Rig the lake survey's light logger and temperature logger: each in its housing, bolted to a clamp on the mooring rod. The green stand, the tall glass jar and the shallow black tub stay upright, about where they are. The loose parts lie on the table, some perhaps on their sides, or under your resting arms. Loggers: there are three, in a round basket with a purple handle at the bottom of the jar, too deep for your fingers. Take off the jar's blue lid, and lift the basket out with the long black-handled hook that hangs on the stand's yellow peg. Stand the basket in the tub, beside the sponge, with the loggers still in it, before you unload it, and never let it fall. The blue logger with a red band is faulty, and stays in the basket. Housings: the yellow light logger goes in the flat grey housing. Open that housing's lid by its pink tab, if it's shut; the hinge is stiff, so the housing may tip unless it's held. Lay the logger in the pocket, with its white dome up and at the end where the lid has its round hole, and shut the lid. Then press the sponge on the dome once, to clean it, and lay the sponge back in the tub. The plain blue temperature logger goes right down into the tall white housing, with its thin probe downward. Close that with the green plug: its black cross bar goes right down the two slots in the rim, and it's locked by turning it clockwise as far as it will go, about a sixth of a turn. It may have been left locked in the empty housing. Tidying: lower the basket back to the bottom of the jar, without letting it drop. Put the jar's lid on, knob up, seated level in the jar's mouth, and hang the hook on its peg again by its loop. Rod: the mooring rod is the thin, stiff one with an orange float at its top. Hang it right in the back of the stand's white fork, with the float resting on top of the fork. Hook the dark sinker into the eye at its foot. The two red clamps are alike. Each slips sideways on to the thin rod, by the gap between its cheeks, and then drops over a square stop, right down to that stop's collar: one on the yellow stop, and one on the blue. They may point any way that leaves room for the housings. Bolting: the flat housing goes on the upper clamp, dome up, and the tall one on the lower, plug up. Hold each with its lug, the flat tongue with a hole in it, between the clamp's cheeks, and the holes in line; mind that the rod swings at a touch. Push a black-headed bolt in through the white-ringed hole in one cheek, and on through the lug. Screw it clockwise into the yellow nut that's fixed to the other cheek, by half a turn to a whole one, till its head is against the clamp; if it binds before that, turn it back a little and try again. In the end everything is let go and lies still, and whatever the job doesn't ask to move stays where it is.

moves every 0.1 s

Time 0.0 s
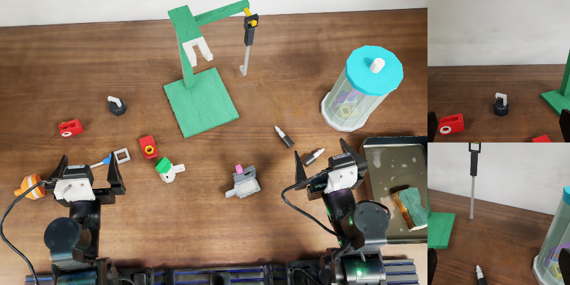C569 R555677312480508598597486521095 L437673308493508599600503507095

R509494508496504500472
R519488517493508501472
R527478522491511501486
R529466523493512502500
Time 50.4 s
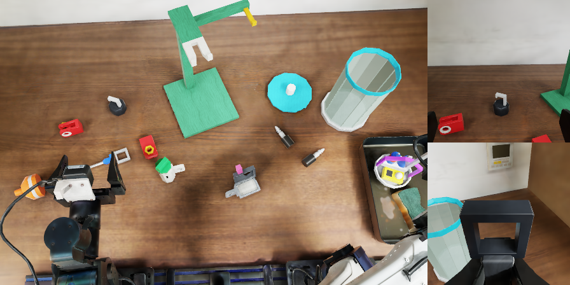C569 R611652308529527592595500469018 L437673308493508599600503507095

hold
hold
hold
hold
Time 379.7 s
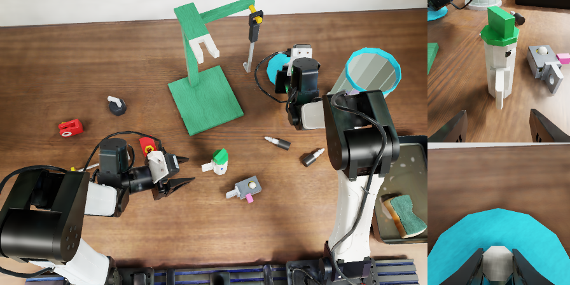C569 R555719389502551586600501498022 L485708309590535528529501404049

R500473503504500500490
R500460504505500501490
R500449503506500501490
R499439505508500501490
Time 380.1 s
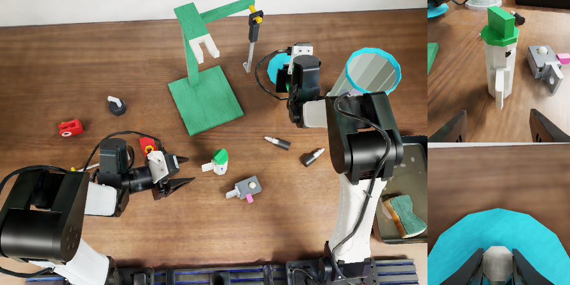C569 R555716388502553585600500498022 L485708309590535528529501404049

R496420510507496499490
R493407514504493496490
R493418514507493497490
R496419509505492497490
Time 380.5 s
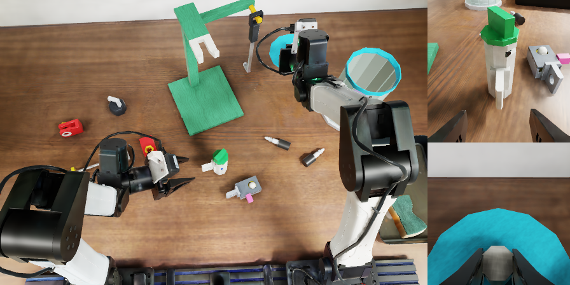C569 R555698391500556583600497501022 L485708309590535528529501404049

R500432497496491495490
R507429491494490496490
R511414493500490497490
R508425498506492499490
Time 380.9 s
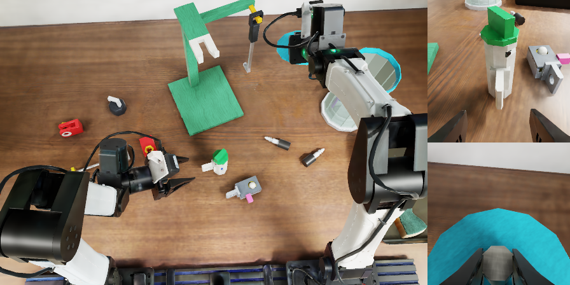C569 R558685387498569573599494509022 L485708309590535528529501404049

R510425495509493500490
R514429487507492500490
R524425478508493501490
R518431485511494501490
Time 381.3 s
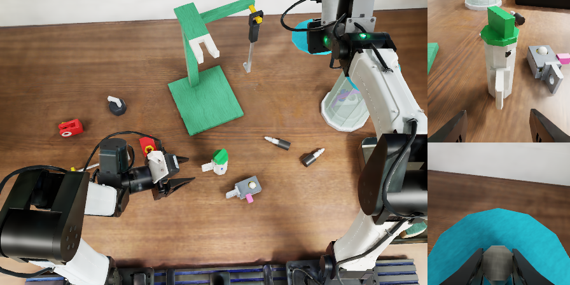C569 R565671383496569573599494512022 L485708309590535528529501404049

R519431480512493502490
R519447475510493503490
R522456470510493503490
R525461467510494503490
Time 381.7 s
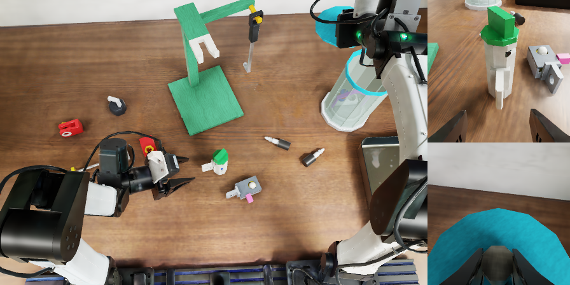C569 R575658377493562578599495513022 L485708309590535528529501404049

R512476473507494503490
R511488472506494503490
R514497469506495503490
R520497463506495503490
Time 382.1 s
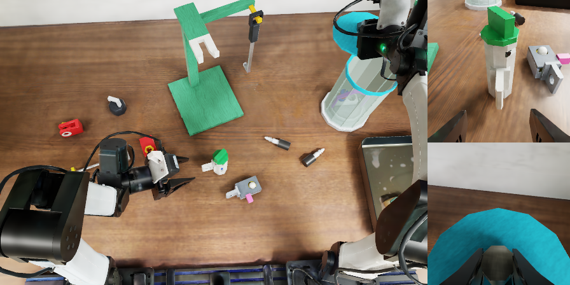C569 R583657369490559580599498514022 L485708309590535528529501404049

R513491471506496502490
R509492474507496502490
R507496476507496502490
R509502474505497503490
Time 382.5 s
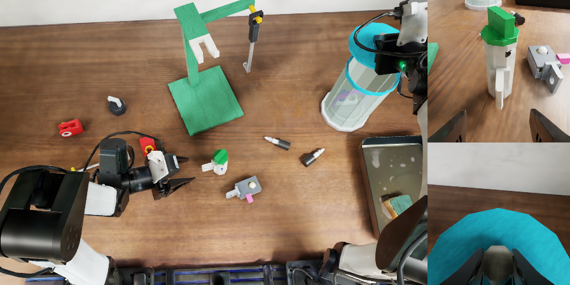C569 R590657363490556582599500513022 L485708309590535528529501404049

R508500477505497502490
R501497482505496501490
R496498487505496500490
R493500491504496500490
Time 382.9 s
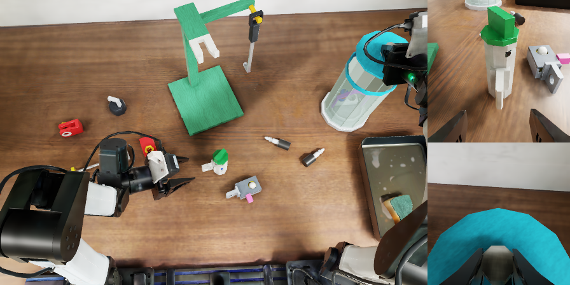C569 R593660359489554583599501513022 L485708309590535528529501404049

R492502492503496500490
R493503493503497500490
R494503493503497500490
R495504492503498500490
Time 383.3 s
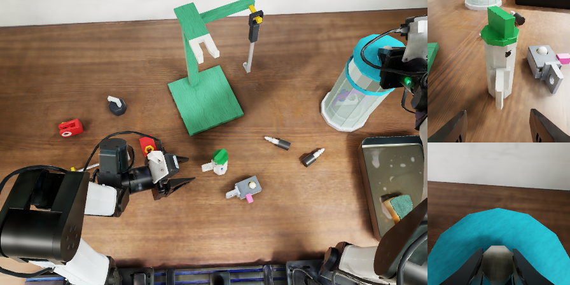C569 R592662359488554584599501514022 L485708309590535528529501404049

R495504493503498500490
R495501493502498500490
R495498493502498500490
R495496493502498500490
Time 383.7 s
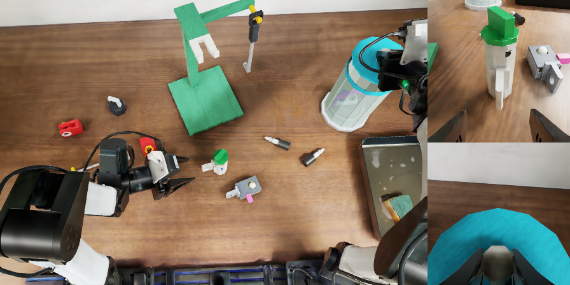C569 R592664359488553584599501514022 L485708309590535528529501404049

R495496493502498500490
R495496493502498500490
R495496493502498500490
R496495494503498500490
R497494496503498499490
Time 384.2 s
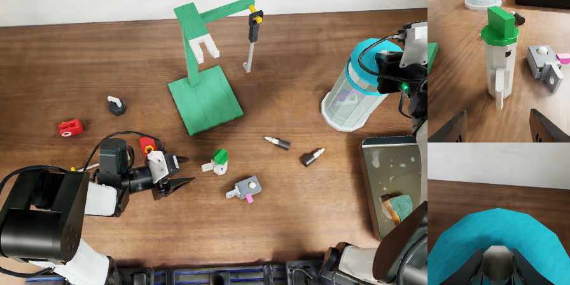C569 R591663358487552584599501515022 L485708309590535528529501404049

R498496498
hold
hold
hold
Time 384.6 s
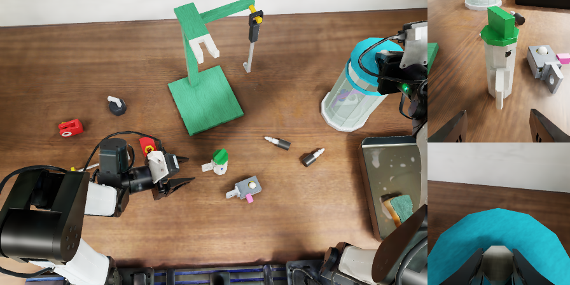C569 R591663357486551585599500516022 L485708309590535528529501404049

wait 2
R500504500499501500490
R500507499
R500510499498501501490
R500510499
R501509501
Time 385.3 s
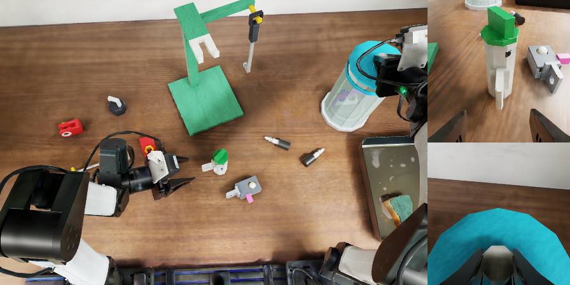C569 R591665357486552584599501516022 L485708309590535528529501404049

R501510502500501500490
R501509502
R501509501
R501506501
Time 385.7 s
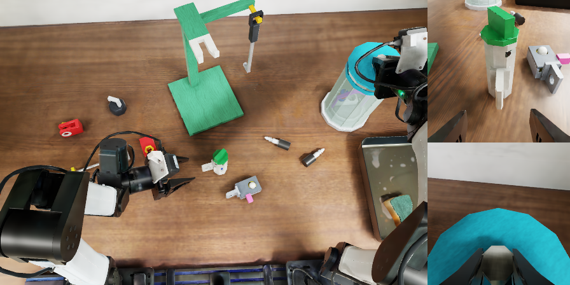C569 R591666357486551585599500516022 L485708309590535528529501404049

R501505502
R501505502
R501505502
R501505502
R501505501
R501505501
R501504501
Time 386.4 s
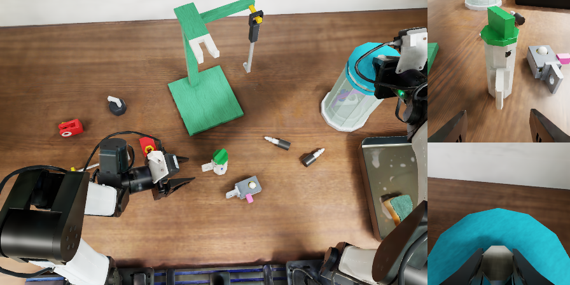C569 R591667357487551585599500515022 L485708309590535528529501404049

R501503501
hold
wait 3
R499501500
R499504499
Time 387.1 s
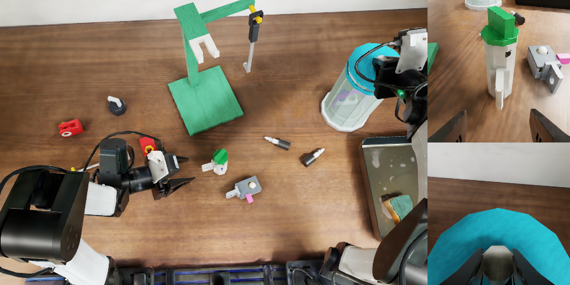C569 R591668357487552585599500515022 L485708309590535528529501404049

R499506499
R499509498
R500507499
R500507500
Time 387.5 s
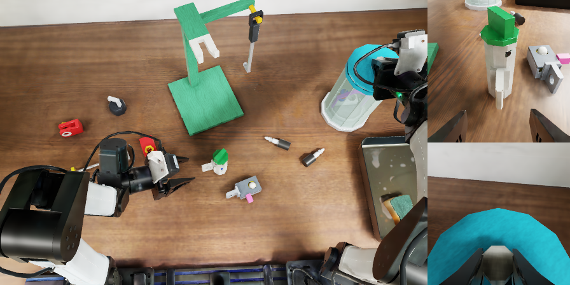C569 R591669357487551585599500515022 L485708309590535528529501404049

R500506500
R499505499
R499504499
R499503499
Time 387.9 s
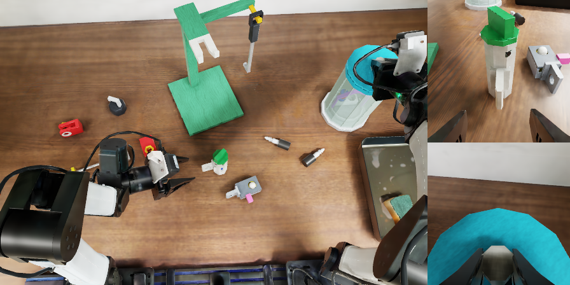C569 R591670357487552585599500515022 L485708309590535528529501404049

R499502499
R499503499
R499502499
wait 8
R500501499500500500530
R500501499500500500530
R500500499500500500523
R501496501
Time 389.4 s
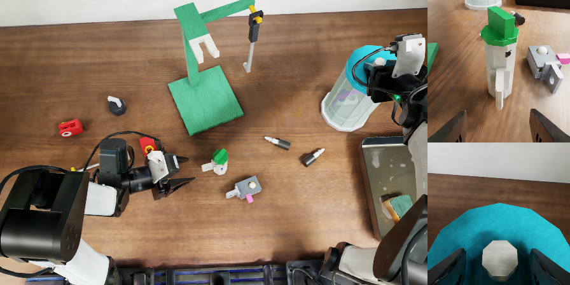C569 R591671357487552584599501515050 L485708309590535528529501404049

R501496501
R501496501
R501496501
R501496501
R501496501
R501496501
R501496501
R501496501
R501496501
R501496501
R501496501
R500496501
R500496501
R500496501
R500497501
R500498500
hold
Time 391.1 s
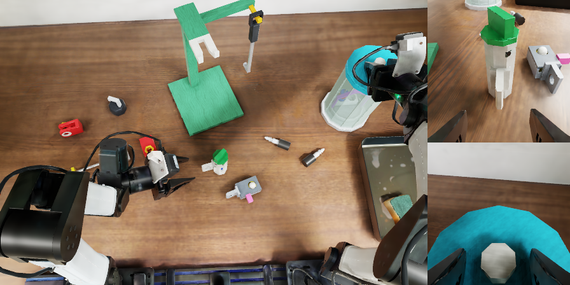C569 R591671357487552585599501515050 L485708309590535528529501404049

hold
R501489500503500499500 L496500500496497501516
R502478500505500498500 L492500500492494501516
R503469494506500497500 L487497502488489501508
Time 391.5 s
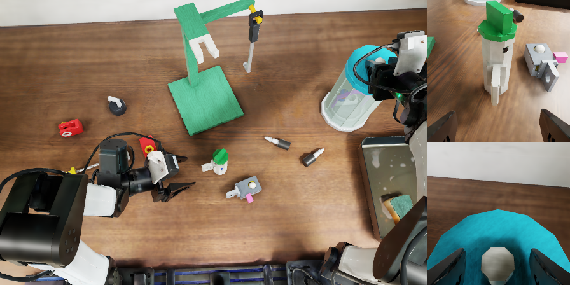C569 R591668357488551585599500515050 L485708308589537527531495405065

R503464488506500497500 L483496505486485501500
R503479480501499499500 L481496505483482501500
R501494476496498502500 L480497504481481501500
R499502483497497502500 L479497504480480501500
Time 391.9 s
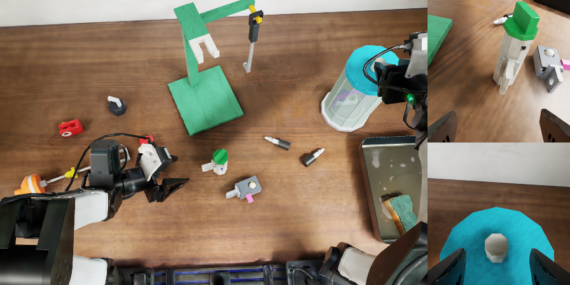C569 R593663351489552585599501513050 L480706309584544533545479413065

R498500493500497500500 L478497505480479501500
R497498497501497499500 L478496506481479500500
R497499498 L478495508482479500500
R497499498 L478493509482479500500
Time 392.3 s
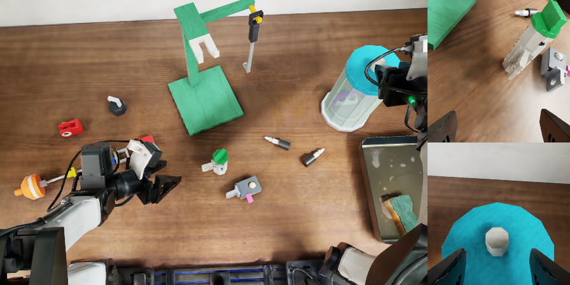C569 R593663350488553584599501513050 L474706308577552537560461430065

R497498498 L478490511483478500500
R498499498 L477487514485478500500
R499499499 L477487514485478500500
R499501499 L477487513485478500500
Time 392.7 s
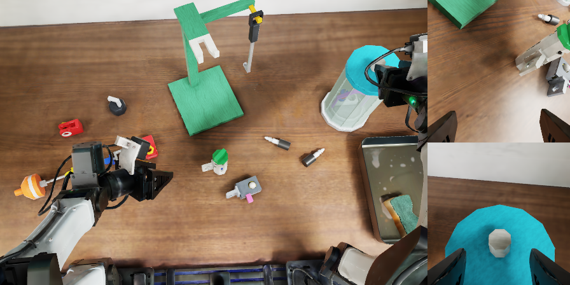C569 R592662350487552585599500515050 L469704308569560540572449453065

R500502500 L476487513485478500500
L476486513485477500500
L476486513486477501500
L475485512486477501500
